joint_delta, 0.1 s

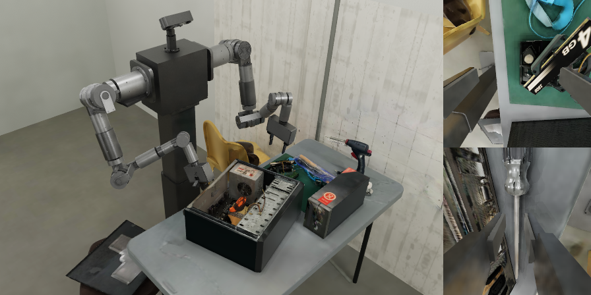R joints 113 -91 -144 -102 -5 96 138, 304 -60 43, 50 6 -87, -86 -8 -50, 18. L joints -102 -91 111 -123 -11 141 -120, 342 376 138, -13 -2 -99, 99 3 -13, 79. Camera 1502 -1046 1374, -61 55 -56, 67 74 0

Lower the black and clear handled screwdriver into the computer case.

R503504499523505479500499 L500500500500500500500501
